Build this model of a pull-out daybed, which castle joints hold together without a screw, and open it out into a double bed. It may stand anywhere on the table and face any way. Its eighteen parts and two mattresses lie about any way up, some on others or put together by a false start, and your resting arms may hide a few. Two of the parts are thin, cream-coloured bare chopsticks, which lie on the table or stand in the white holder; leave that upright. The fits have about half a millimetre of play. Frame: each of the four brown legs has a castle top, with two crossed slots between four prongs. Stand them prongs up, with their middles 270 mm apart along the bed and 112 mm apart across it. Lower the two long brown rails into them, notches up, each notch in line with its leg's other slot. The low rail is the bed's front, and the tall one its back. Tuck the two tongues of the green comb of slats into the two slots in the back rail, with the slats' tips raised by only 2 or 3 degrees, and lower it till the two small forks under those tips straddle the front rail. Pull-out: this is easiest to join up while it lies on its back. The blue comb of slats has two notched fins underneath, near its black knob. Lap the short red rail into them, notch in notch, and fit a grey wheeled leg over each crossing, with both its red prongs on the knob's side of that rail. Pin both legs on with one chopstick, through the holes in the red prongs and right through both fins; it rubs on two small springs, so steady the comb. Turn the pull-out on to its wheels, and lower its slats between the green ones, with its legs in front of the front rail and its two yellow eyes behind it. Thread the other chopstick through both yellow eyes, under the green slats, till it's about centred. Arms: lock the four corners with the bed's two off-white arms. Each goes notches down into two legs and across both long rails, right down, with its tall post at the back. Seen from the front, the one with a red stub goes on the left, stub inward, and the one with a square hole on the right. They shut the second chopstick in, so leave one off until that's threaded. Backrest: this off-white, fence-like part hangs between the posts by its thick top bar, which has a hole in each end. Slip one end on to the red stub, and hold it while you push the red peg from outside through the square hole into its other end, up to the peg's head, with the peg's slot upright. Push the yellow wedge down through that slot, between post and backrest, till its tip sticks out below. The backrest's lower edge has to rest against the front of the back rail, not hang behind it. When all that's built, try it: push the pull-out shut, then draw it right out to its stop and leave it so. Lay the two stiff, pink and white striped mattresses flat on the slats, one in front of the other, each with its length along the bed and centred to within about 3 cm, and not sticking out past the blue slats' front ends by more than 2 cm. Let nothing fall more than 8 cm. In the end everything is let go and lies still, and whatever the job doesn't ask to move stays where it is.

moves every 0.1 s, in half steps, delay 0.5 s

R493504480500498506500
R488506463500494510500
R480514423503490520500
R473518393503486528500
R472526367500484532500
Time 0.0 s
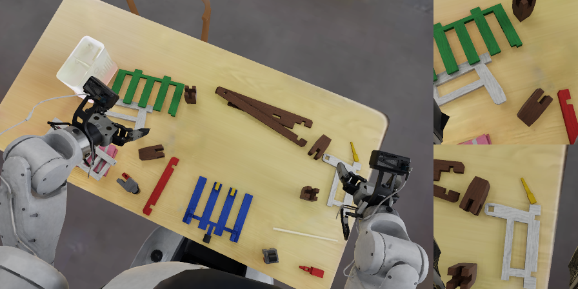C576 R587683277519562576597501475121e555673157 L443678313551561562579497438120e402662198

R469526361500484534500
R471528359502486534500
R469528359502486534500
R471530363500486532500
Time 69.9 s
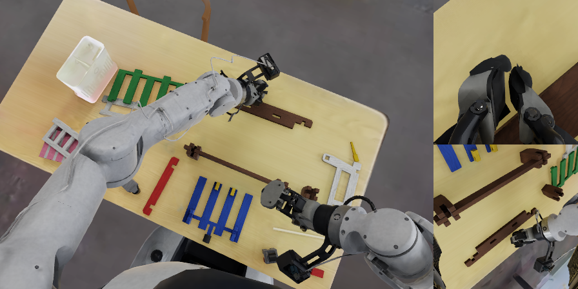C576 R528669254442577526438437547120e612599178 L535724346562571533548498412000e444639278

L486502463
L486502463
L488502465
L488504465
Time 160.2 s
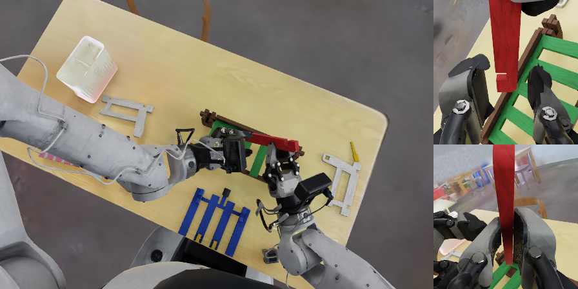C576 R528662289473477594586537534010e600644183 L514673291586538534515544412032e407593288

hold
R500484502 L483510489488498499540
R502466502498502502491 L469520477474496499540
R513458513491506516491 L440538457450492498540
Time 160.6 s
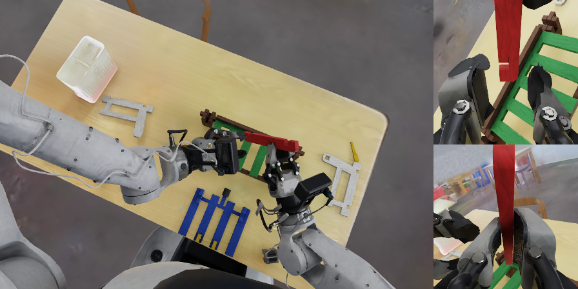C576 R528662289473477594586537534010e600644183 L512671291586538534515545412032e403592287

R519462523483510529491 L419548440432490497540
R528492535470516545491 L401558431420488498540
R530524541461520560491 L398560429416488496531
R522550533457522564491 L401558435420486498515
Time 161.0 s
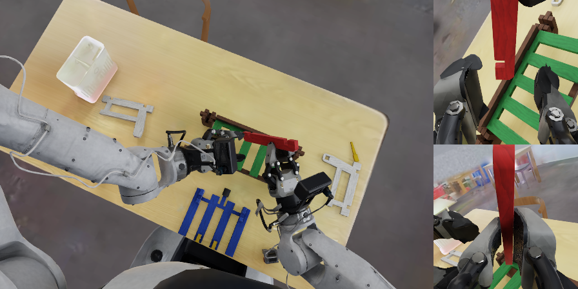C576 R529659289475479594586540532010e600644183 L508674287586541529516532407069e396594283

R513560525455522562491 L403556443424486500505
R503570512451522562491 L428544457444490501500
R494572502451524560491 L449532476464492500500
R479578483449524559491 L475516487484496501500
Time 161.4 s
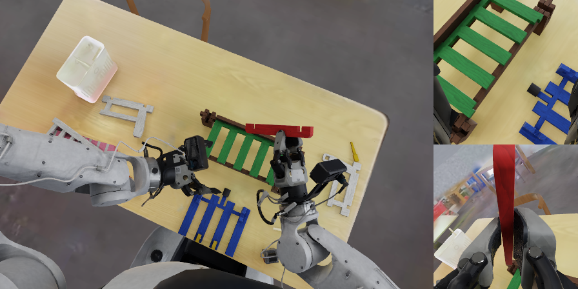C576 R534659296489493599572568513010e599645183 L492684273586550510521482404114e383596274

R469580471445524557491 L488510499
R456578452442524553491
R445572441440524551491
R432564421438522547491e414556494
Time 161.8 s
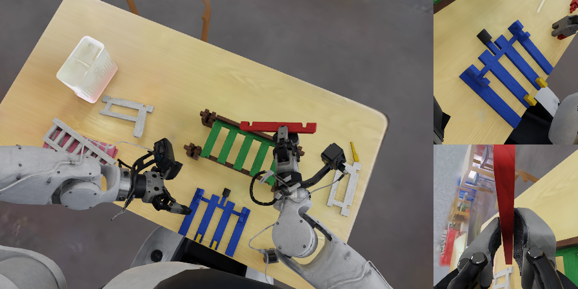C576 R536674299502527596535590474010e592653184 L478692263587550494526444421119e374598266

R428554411436522543491e414548498
R423540400436520539491
R423526394438516535491
R427518395443512529491e605410601
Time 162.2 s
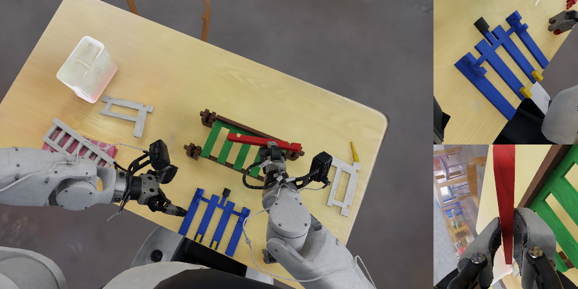C576 R528691290500565576493575435010e580663185 L476693263586550494528443423119e373599265

R461516406449508512491e593408594
R479532437466504506491
R484552461480502505491
R493564476488502503491e510490504
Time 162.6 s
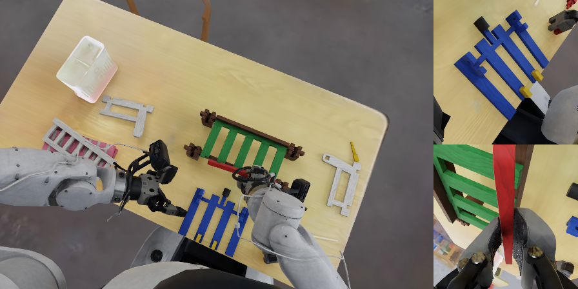C576 R509700266480592534463525410010e573665190 L476694263586551494528443423119e373599265

R497562488494500500491e514482509
R510542500
R508526500
R504512498
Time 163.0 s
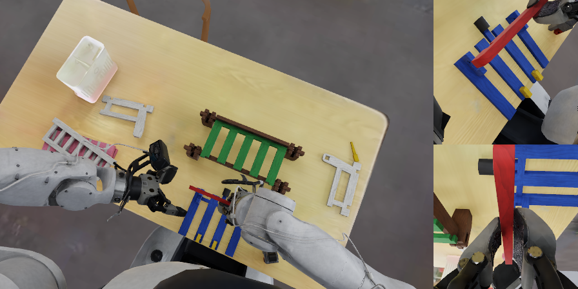C576 R504706256476596515459504409010e582657200 L476694263586551494528443423119e373599265

R502506498e508488510
R502504496e508488510
R506502500
R504502500
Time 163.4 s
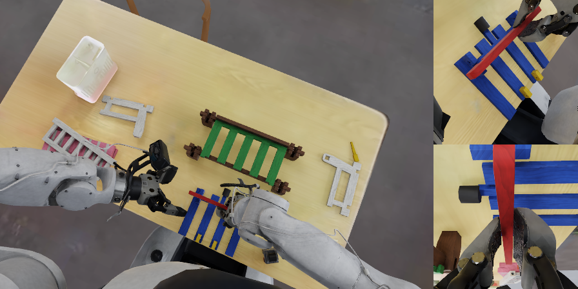C576 R503714254475596512459501409010e583655200 L476694263586551494528443423119e373599265

hold
hold
R502502498
R504504498
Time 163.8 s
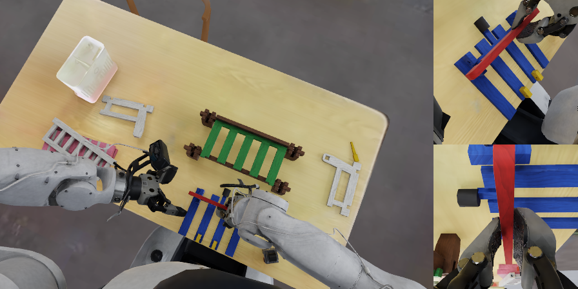C576 R503715254475596512459501409010e584654201 L476694263586551494528443423119e373599265

R504506498
R504508498e511480516
R504510498e513478519
R508508502
R504508500
R502508498
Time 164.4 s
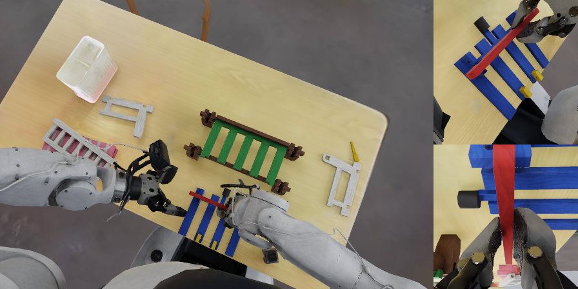C576 R503716254475596512459501409010e584653202 L476694263586551494528443423119e373599265

R502508500e505488512
R502506500e505484514
R504504500
hold
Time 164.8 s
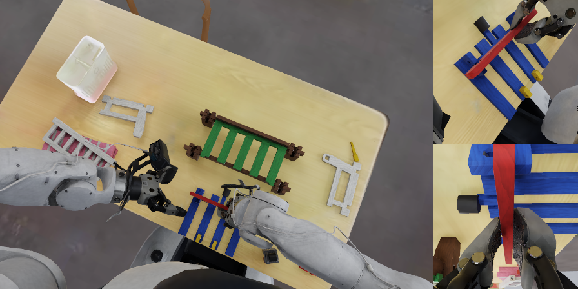C576 R504717254475596512459501409010e586651203 L476694263586551494528443423119e373599265

hold
hold
hold
R500504500
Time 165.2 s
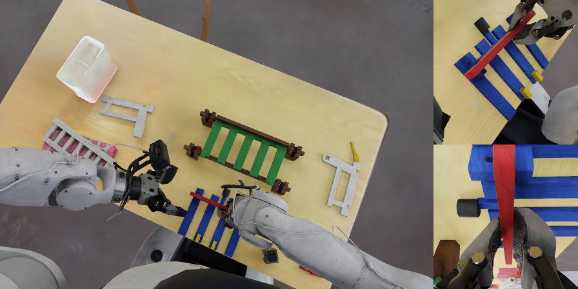C576 R504718254475596512459501409010e586650204 L476694263586551494528443423119e373599265

R500506500
R500512500
R500518500
R498518498e498496508
R498520496e498494510
R500500500500500500491
hold
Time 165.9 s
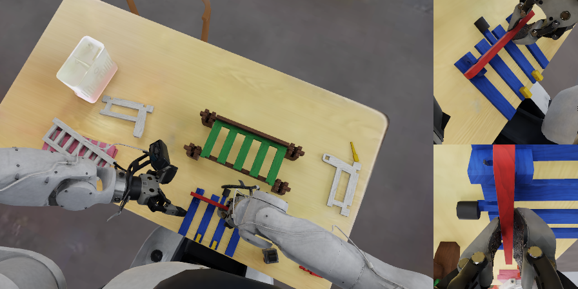C576 R504719254475596513459501409010e586650205 L476694263586551494528443423119e373599265

R498504498
R496502498
R496502498
hold
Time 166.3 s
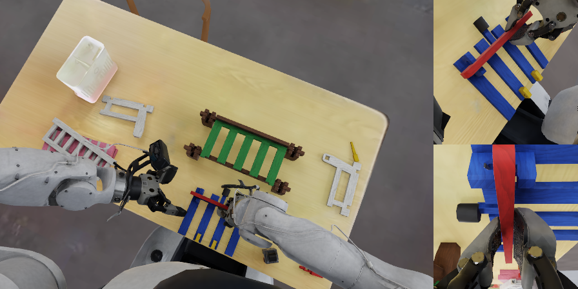C576 R504719255475596514459502409010e586649205 L476694263586551494528443423119e373599265

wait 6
R500496498
R500494500
R500494498498500502491
R498492498496500504491
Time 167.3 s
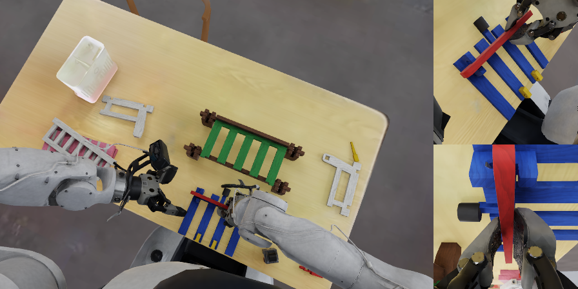C576 R504720254475596513459502409010e586650205 L476694263586551494528443423119e373599265

R498494498496500504491
R500498500496500502491e504488510
R502502502e505486512
R504502504
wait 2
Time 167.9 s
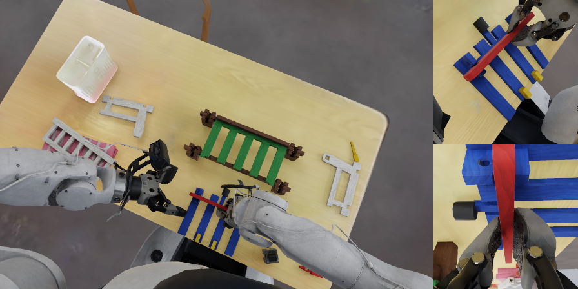C576 R503719253473596510460499408010e586649205 L476694263586551494528443423119e373599265

hold
hold
hold
hold
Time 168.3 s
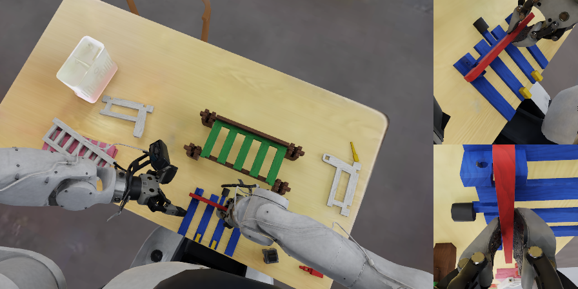C576 R503719253473596509460497408010e587648206 L476694263586551494528443423119e373599265

hold
R502502502
R502504504
R502506502
R500506502
R500508500
R500508500
R500508498
R502508498
R502508498e502494504
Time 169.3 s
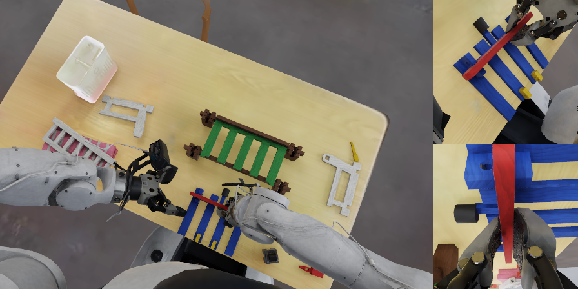C576 R503720254473596510459498409010e587648206 L476694263586551494528443423119e373599265

R502506496e502494506
hold
hold
hold
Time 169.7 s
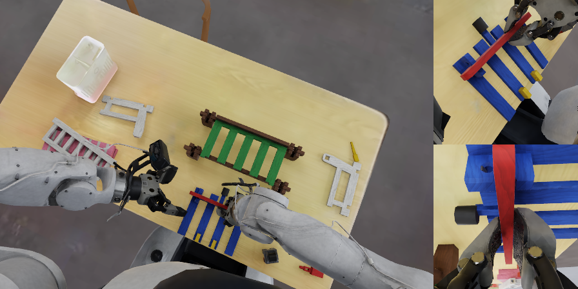C576 R503720254472596510460498409010e586648206 L476694263586551494528443423119e373599265

hold
R500502500
R500504500
R500508500498500498491
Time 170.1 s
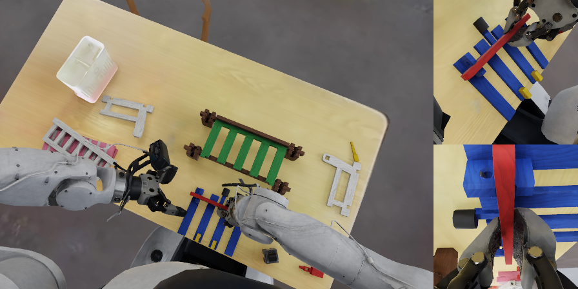C576 R503722254473596510460498409010e586648207 L476694263586551494528443423119e373599265

R500510500
R500508500
R500506500
R500504500
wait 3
R500502498500500500514
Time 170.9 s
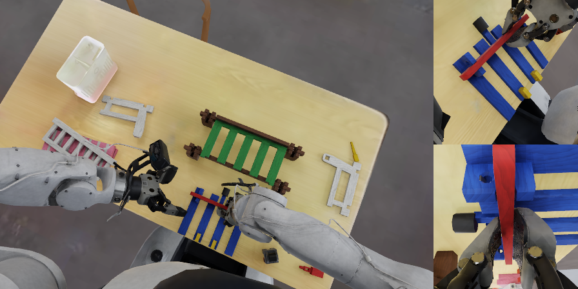C576 R504723254474596509459497409010e586648207 L476694263586551494528443423119e373599265

R500502498500502500511
R500502500500502500508
hold
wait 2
R502492498
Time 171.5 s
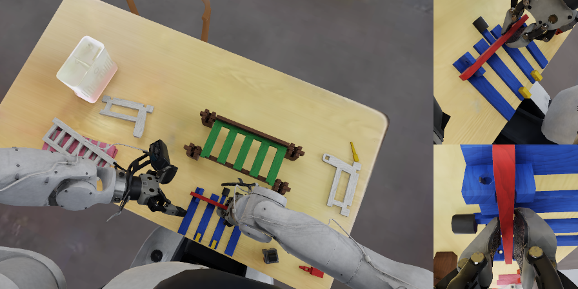C576 R503723254474596509459497409019e586648207 L476694263586551494528443423119e373599265

R504484498
R508466498
R514450499
R514452501
R512462503
R508480502e510480508
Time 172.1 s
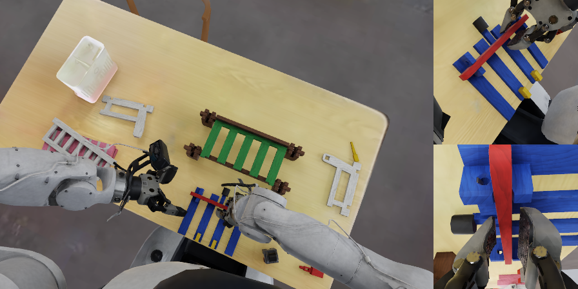C576 R503722253474596509459497409020e587647207 L476694263586551494528443423119e373599265

R504492502e506486508
hold
hold
hold
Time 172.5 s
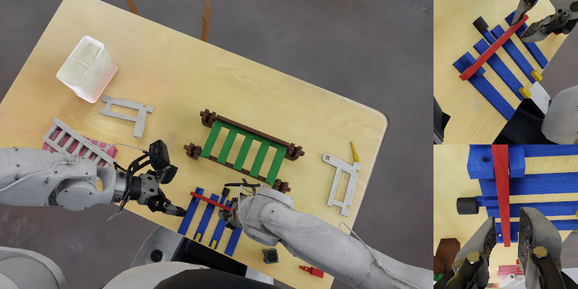C576 R506714253474596509459497409020e589645207 L476694263586551494528443423119e373599265

R502482500500500500527
R502466500500498500527
R514448489502492500518
R525440479502488500500
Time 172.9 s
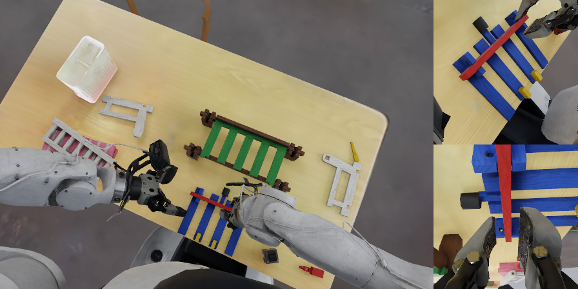C576 R506713253474596509459497409020e590643207 L476694263586551494528443423119e373599265

R548456454502478500500e553446469
R565476435504468500500e563440445
R584494420504464496500
R584498416502462498500
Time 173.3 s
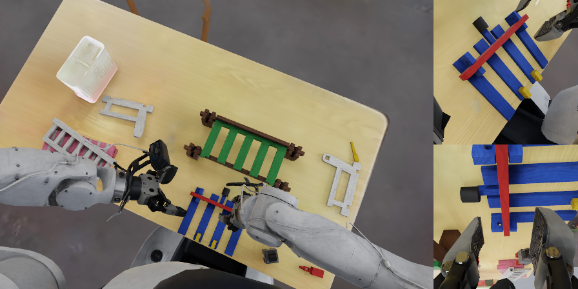C576 R507708252473596508461497408046e593640206 L476694263586551494528443423119e373599265

R580502416502464498500
R578506420502466498500
R557522437500476500500
R542538456500484500500
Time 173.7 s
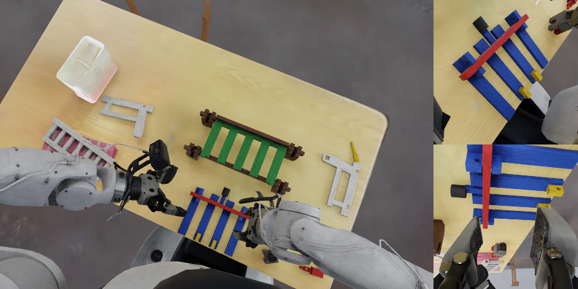C576 R518702240472596504482499402046e602631196 L476694263586551494528443423119e373599265

R521542473498492500500
R509538488
R500522496
R498508498
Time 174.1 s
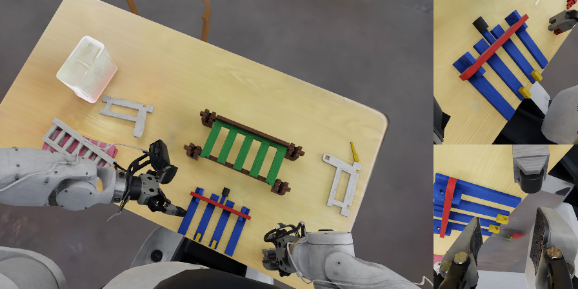C576 R533703225473596500506501400046e609625180 L476694263586551494528443423119e373599265

hold
hold
hold
R496510498
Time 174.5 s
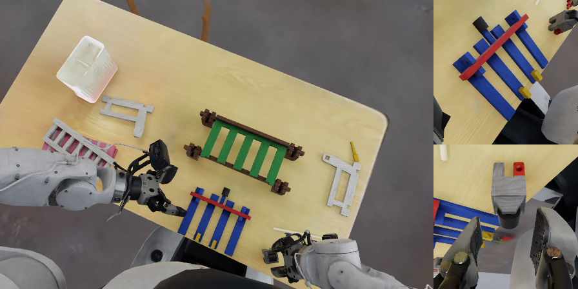C576 R536710222473596498510501400046e610625175 L476694263586551494528443423119e373599265

R494518498
R490530496
R488538497
R490538494
R492534494
R494524496
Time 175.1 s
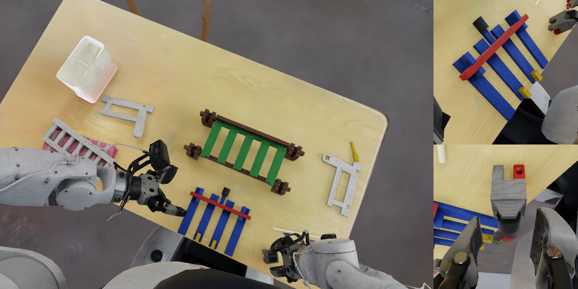C576 R535712222473596498510501400046e609626175 L476694263586551494528443423119e373599265

R494514498
R498506500
hold
R500502498500500500460
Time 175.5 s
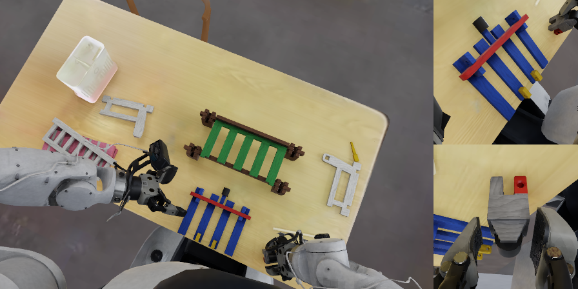C576 R533719222473596498510501400046e608629177 L476694263586551494528443423119e373599265

R500500498500500500460
R500500498500500500464
R500500498500500500464
R500500498500500500464
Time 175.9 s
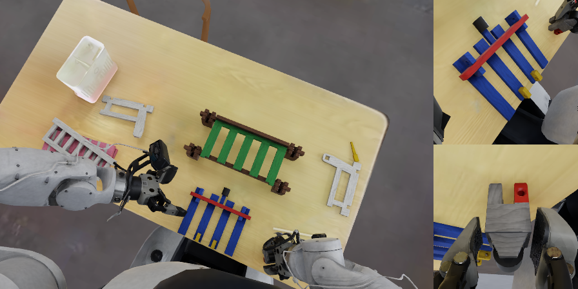C576 R533720222473596498510500400046e608630178 L476694263586551494528443423119e373599265

R500496498
R500492498
R500480500
R502468502e506480504
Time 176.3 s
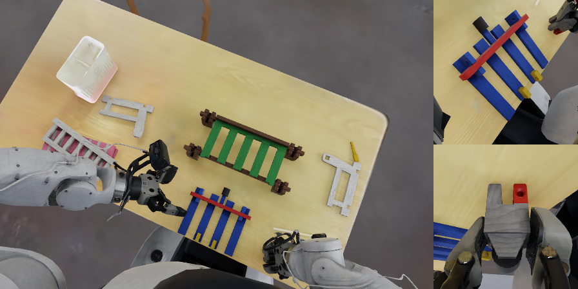C576 R533720222473596498510501400037e608630178 L476694263586551494528443423119e373599265

R502458506e508474504
R502454504
R502462504
R502472504
R502486504
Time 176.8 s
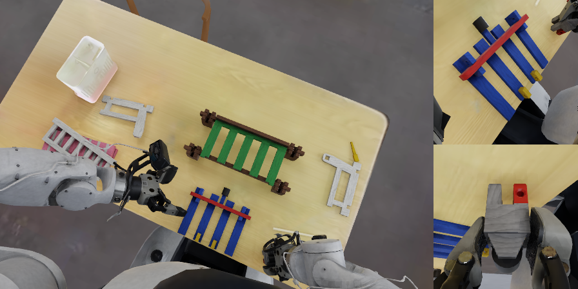C576 R532717221472596497510500400037e608629178 L476694263586551494528443423119e373599265

R502494504
hold
hold
R498498506502488498490 L493496514502498506500
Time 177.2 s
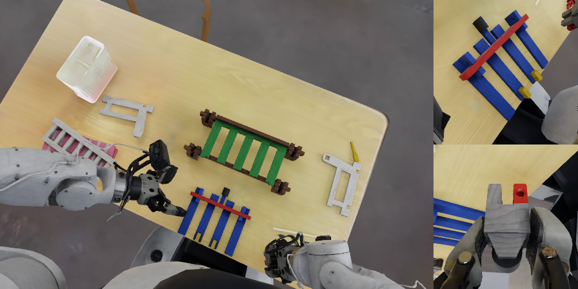C576 R532710221472596497509500400037e610625178 L476694263586551494528443423119e373599265

R494498510502476498490 L485492529504496510500
R489496521502454500490 L475482557509492518500
R485496527500438500490 L464476576511490525500
R484496537502428500490e480454621 L473472571511490520500
R480494539502424500490e464394660 L485474555509492512500
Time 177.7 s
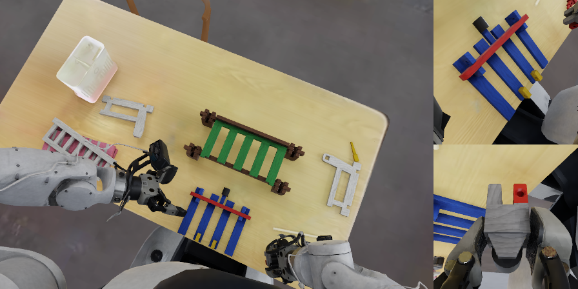C576 R532709221473596497513500401037e609625180 L475694264585553494529444422119e371599261

R496494538504420496490 L493486526504498506500
R500496540506420494490 L500492510
R496498536504422494490e417420608
R490496535502422496490e405422599
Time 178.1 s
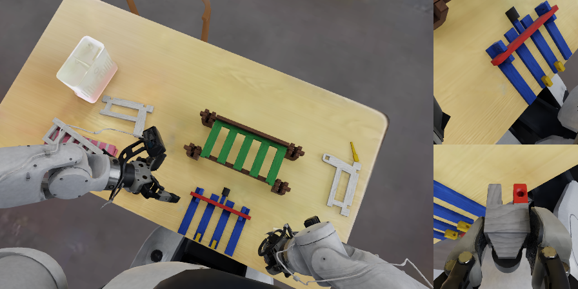C576 R528709224474595486551501414037e606621193 L468691275576565502542454422119e364601249

R490496537502422496490
R490496537502420496490
R488496535502420496490
R490496535504422496490e394448541
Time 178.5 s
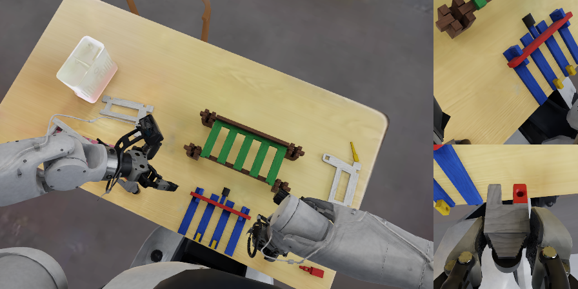C576 R524708231485596476589503455037e594604219 L467690279574567504544457421119e362603245

R488496537504422498490e403458531
R488494537502422498490
R486494537502422498490
R486494535502422498490
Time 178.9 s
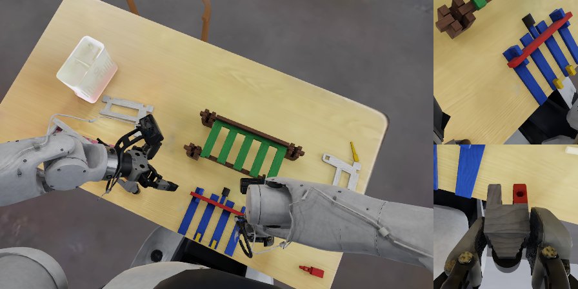C576 R521707236501596472599503511037e574592234 L468690279574567504544457421119e362603245

R485500531502430498490e460504508
R487504529502438498490e478516507
R485516515500460500490
R488526507500478500490
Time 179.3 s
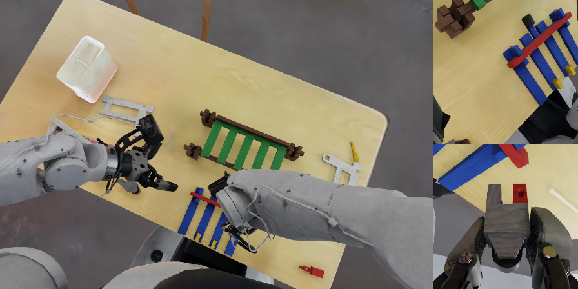C576 R518706243515596478577503563037e557586239 L468690279574567504544457421119e362603245

R496526502500490500490e510536508
R500520500e522538505
R496510496
R496504498
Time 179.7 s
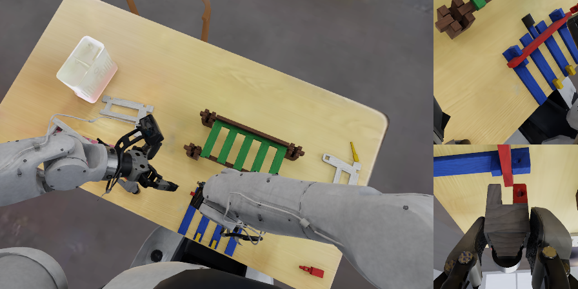C576 R516707248523596488544501590037e550587241 L468690279574567504544457421119e362603245

hold
hold
hold
R500502502
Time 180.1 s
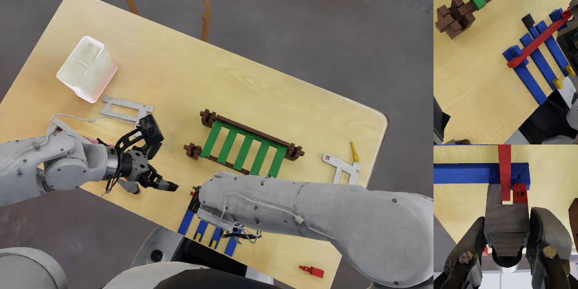C576 R515711248524596489540501592037e550591242 L468690279574567504544457421119e362603245

R500504500
R500506500
R500508500e520524501
R500508500e524528501
R496510496
R496508498
R500508500
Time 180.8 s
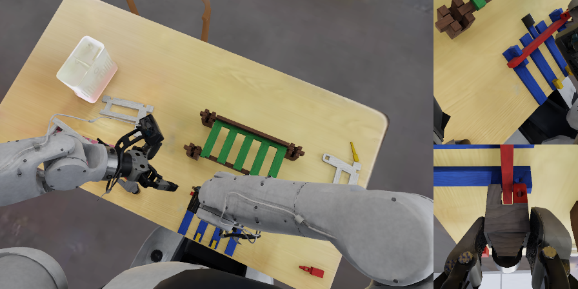C576 R515711248524596488540501592037e551593242 L468690279574567504544457421119e362603245

R500506500e512516499
R500506498e516518499
R498504498
hold
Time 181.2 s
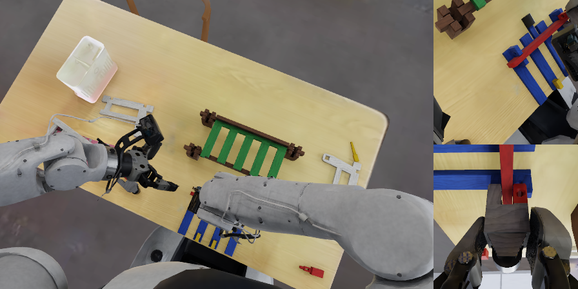C576 R515713249524596489540501592037e554597242 L468690279574567504544457421119e362603245

hold
hold
R500504500
R500506500
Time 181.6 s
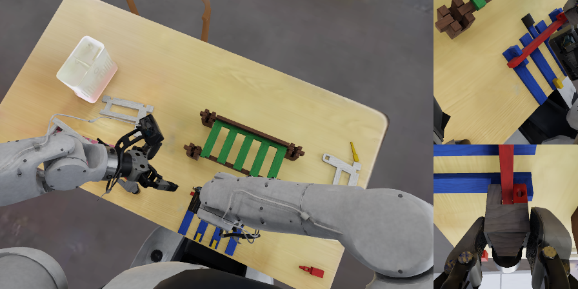C576 R515714249524596489540501592037e555599242 L468690279574567504544457421119e362603245

R500512500
R500518500
R500518500e510526500
R500516500e512526497
R498512498
R498508498
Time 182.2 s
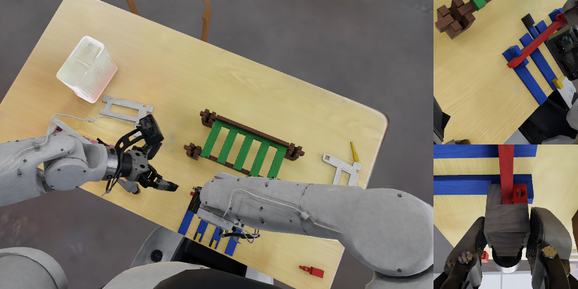C576 R515715249524596489540501592037e555600242 L468690279574567504544457421119e362603245

hold
hold
hold
hold
